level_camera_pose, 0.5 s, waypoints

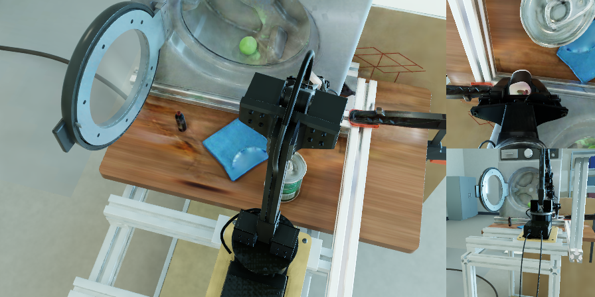R 162 778 510, 20 95 24, -96 14 22, 32. Camera 864, 0 86 50, 100 1 0
R541695377520595524404514522032

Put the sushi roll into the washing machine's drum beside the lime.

R514680383501591541407516467022
